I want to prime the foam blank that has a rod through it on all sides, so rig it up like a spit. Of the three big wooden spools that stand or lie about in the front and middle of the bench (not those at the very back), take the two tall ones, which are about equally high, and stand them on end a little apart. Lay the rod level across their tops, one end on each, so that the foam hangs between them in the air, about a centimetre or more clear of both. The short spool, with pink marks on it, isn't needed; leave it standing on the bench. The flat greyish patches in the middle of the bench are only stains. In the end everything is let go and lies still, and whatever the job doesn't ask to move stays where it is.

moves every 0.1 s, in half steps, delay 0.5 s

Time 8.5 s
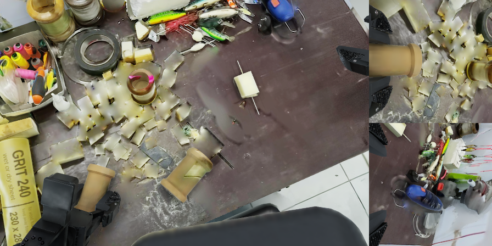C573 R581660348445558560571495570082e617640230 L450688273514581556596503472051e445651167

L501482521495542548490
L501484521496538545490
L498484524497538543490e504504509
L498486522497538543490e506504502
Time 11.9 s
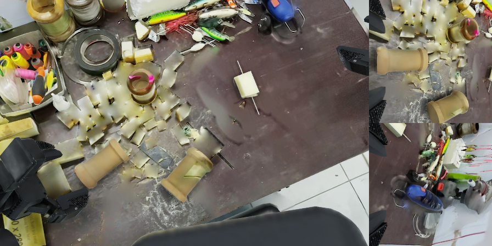C573 R581660348445558560571495570082e617640230 L445675280545582535562500421083e418643180

L531552525500498500500
L538564529
L537560523
L530548520
L520534518
L517528513
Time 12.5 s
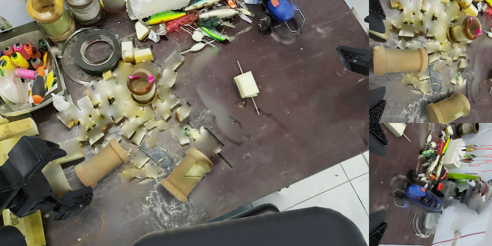C573 R581660348445558560571495570082e617640230 L447681283544582536562501422083e420644182

L512518509
L509512506
L505504505502500501460
L501502504502500501460
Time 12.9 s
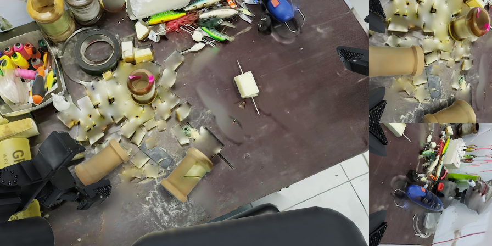C573 R581660348445558560571495570082e617640230 L453691286544582535562500422083e425647184

L501502502500500500460
L501502502500500500460
L501500502500500500460
L499500502500500500460
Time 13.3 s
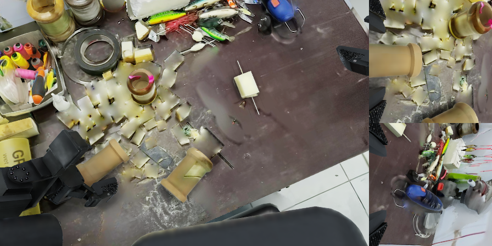C573 R581660348445558560571495570082e617640230 L454694288544582535562500422082e426648185

L498476508501502502460
L496450514501502504490
L496452515506516522490
L498470514510530538490
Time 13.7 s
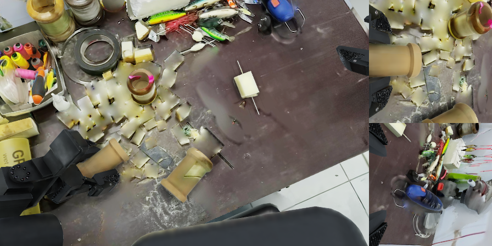C573 R581660348445558560571495570082e617640230 L455694288544582536562500422050e426649185

L502482507509536544490
L502482507511536544490
L502482507511538544490
L503484505509538544490
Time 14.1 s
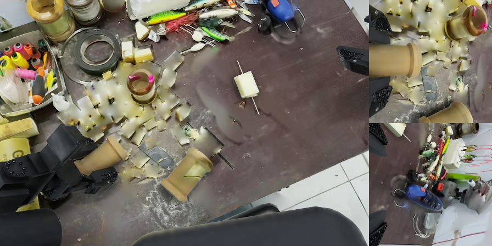C573 R581660348445558560571495570082e617640230 L454689289542584535561502421050e423647188

L500482508511536542490
L500482508511536542490
L500484508509536544490
L502484509509536544490
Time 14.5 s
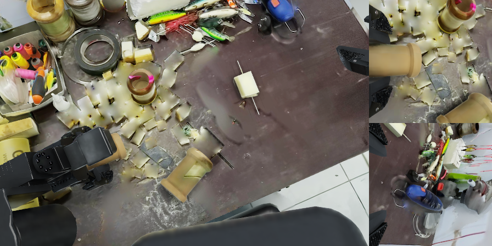C573 R581660348445558560571495570082e617640230 L453685290521592532533524409050e413640196

L501484511511536544490e483476533
L499486510509534544490e483476531
L498486514509536544490
L498488516509536542490
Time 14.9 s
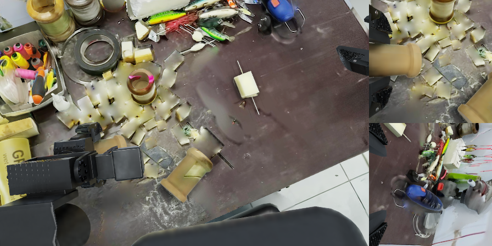C573 R581660348445558560571495570082e617640230 L452682292503594535505535406050e409636201

L498492516509534542490
L496494515511534544490
L498498516509534544490
L500500516509534544490
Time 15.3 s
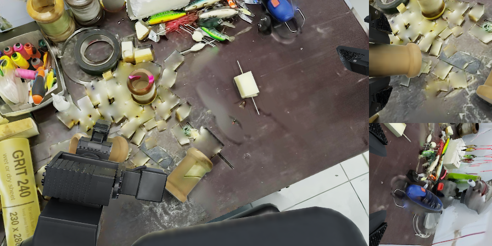C573 R581660348445558560571495570082e617640230 L452679293484589542470537412050e406632207

L499500518509534544490
L500504516509536544490
L497506520509534542490
L497508520508532539490
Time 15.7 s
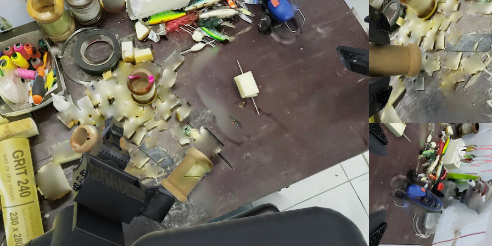C573 R581660348445558560571495570082e617640230 L452677297469577555437526427050e405630210

L498514522504518522490
L496518522502506507490
L500510515e509510498
L502500507e505510495
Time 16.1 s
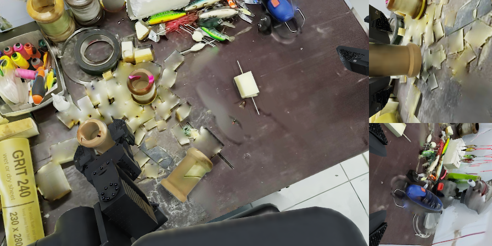C573 R581660348445558560571495570082e617640230 L452678301462563568416508447050e405629212

L504498501
L504498501
L506498502
L506498502
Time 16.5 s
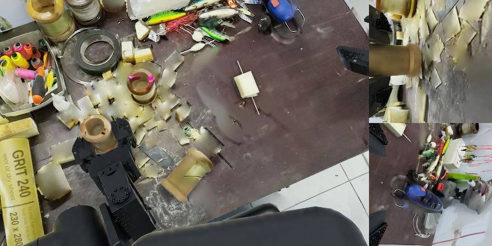C573 R581660348445558560571495570082e617640230 L450681304462557572412500453050e404628212

L504498501
L504498501
L504498501
L504498501
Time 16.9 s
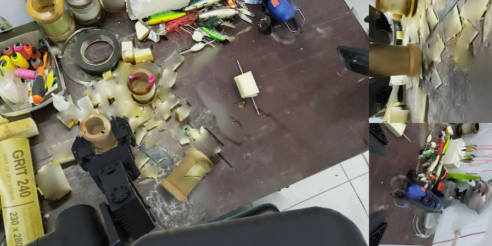C573 R581660348445558560571495570082e617640230 L451681304462557572412500453050e405629212

L504498501
L504498501
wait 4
L500510500
L499518502
L498526499
L499528498
L499522498
L499514498
L498506499500498500533
L498506499500498500533
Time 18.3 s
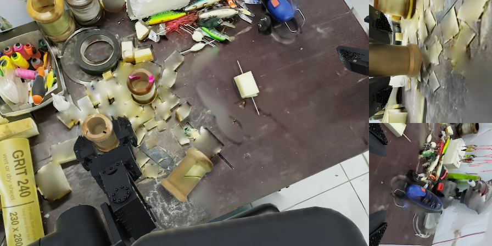C573 R581660348445558560571495570082e617640230 L451683305462557573411500454050e405630211

L498504499499500502530
L497504497498500501517
L497504497498500501506
L496504499
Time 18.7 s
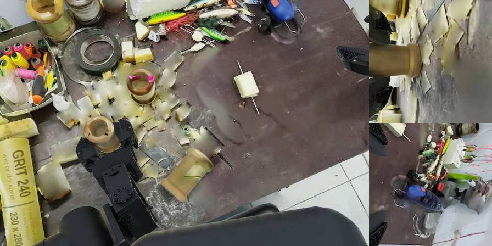C573 R581660348445558560571495570082e617640230 L451685304462557573411500454051e406631211

L496502499
L496502499
L496502499
L496502499
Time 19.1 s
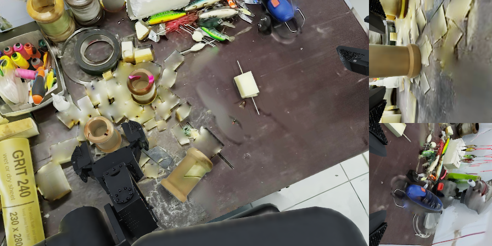C573 R581660348445558560571495570082e617640230 L452686304462557573411500454082e406631211

L496502499
L497502497e502506492
Le502506492
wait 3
R479504484499488498500 L510486486
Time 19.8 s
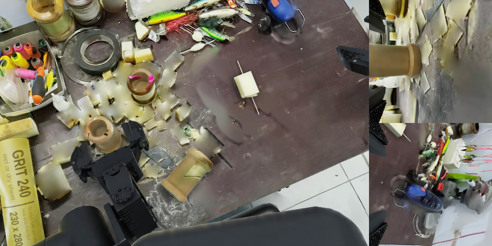C573 R581660348445558560571495570082e617640230 L451686305462557573411500454083e406631211

R459508468500476494500 L519472470
R432516446499462489500 L531454446
R417522432497452487500 L536446427
R409522423497446487500 L515442421
R409522423497446487500 L487440424e473476441
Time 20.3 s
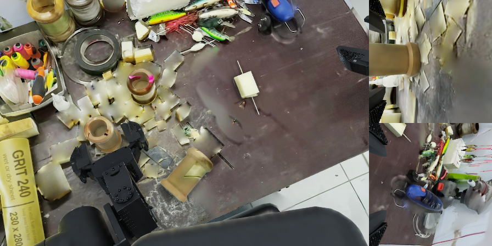C573 R580660347443558558569495572082e619639230 L451685303461557572411499454083e406632210

R409524423497448487500 L446448438e455450421
R409524423497448487500 L424454450
R409522423497446489500 L408458456
R409520423497446489500 L408458458
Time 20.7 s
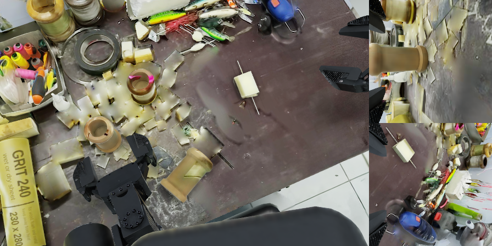C573 R567662337434563542547491588082e623635229 L456676293462557573411500454083e405630207

R410520426499446487500 L405456460
R408520425499446487500 L405456460
R409520423499446487500 L426464467
R409518423499446487500 L444474477
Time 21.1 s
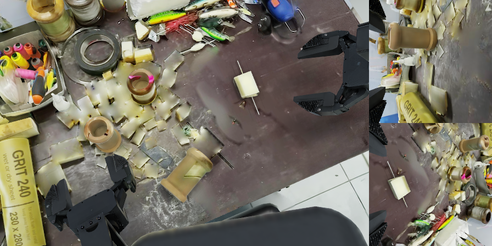C573 R547667320430570512507490599082e629627238 L444665280463558573411500454083e396615190

R408518425497446489500 L474486489
R412518426497446487500 L488494497
R415516433499450489500
R418514436498454491500
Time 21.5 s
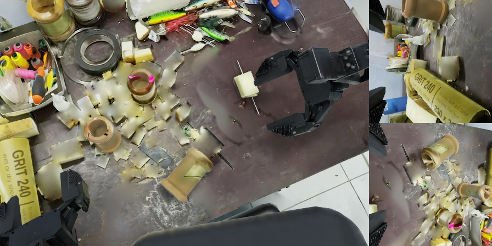C573 R529671306437576486469492595082e629623255 L427657272462557573411499454083e391594174

R444510456500468494500
R466506474499480496500
R488504492501492498500
R495502496
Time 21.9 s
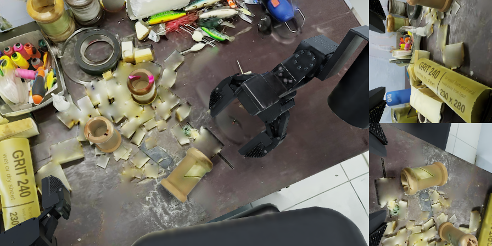C573 R514674293451580466440497580082e620625272 L423656271462557572411499454083e392586169

hold
hold
hold
R496516493
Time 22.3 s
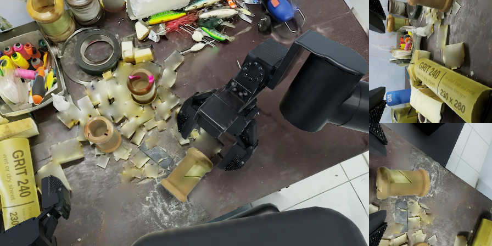C573 R504676285462582457425500566082e607631281 L423655271462557572411499454083e392586169

R490530485
R481550472
R474560466498502499500
R478556465
R483544471
R486532482
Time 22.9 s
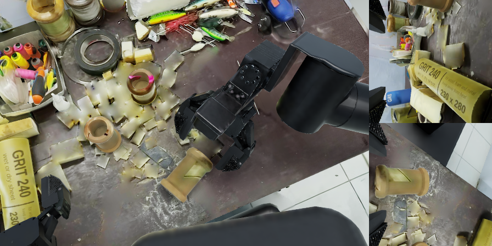C573 R503678284462582458425499566082e606632281 L423655271462557572411499454083e392586169

R488526484
R492518490
R496514491
R497508495500500500460
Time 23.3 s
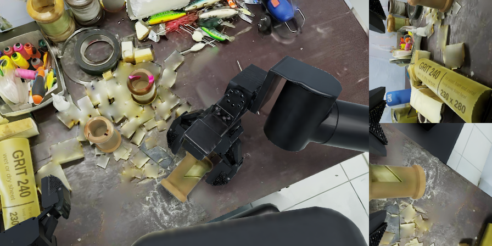C573 R498689279462582458426499567082e603637278 L423655271462557572411499454083e392586169

R499504496498500499460
R499502498498500499460
R499502498500500500460
R498502499500500500460
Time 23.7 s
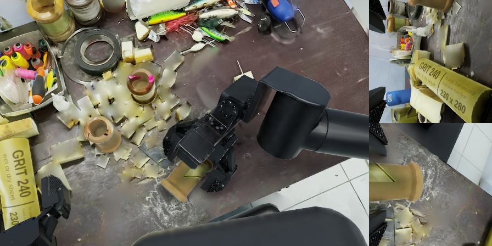C573 R497692277462582458425499567082e602638277 L423655271462557572411499454083e392586169

R500502500500500500460
R498476508502498499460
R494452515504498499490
R489452518524484502490
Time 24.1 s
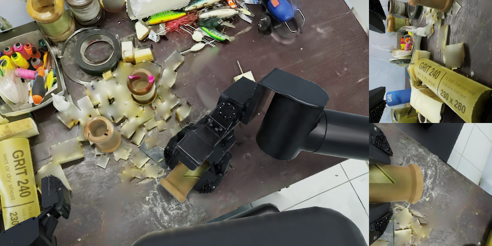C573 R497693276462582458425500567059e601639276 L424655271462557572411499454083e392586169

R492470514541474503490
R498480501545466502490
R498482499546466500490
R497480503546466500490
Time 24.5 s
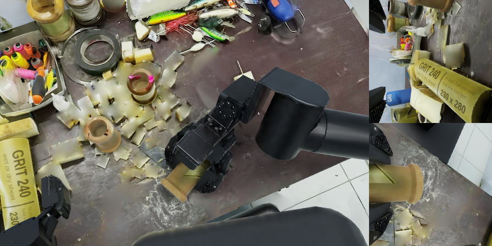C573 R497691277463583458425500566059e601638277 L423655271462557572411499454083e392586169

R496482501544466499490
R497484503546466500490
R497484503546466500490
R496486505544466499490e493478525
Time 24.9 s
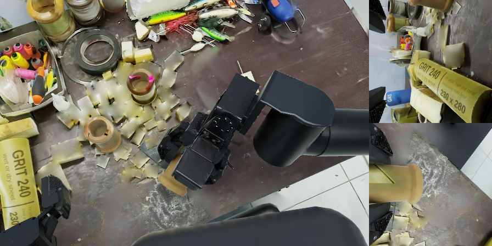C573 R496685280468592477415483550059e600635282 L423655271462557572411499454083e392586169

R496486507544468499490e494478523
R495488511546468500490
R495492509546466500490
R495496511546468498490
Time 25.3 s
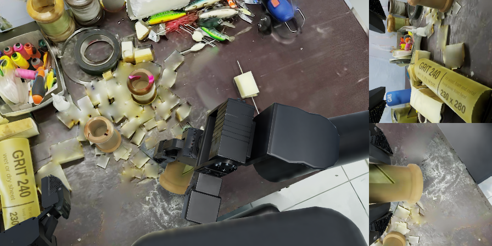C573 R495681283470595505406470517059e598632287 L424655271462557572411499454083e392586169

R494498513544468498490
R495502511544468498490
R496502515546468500490
R496508514544468498490
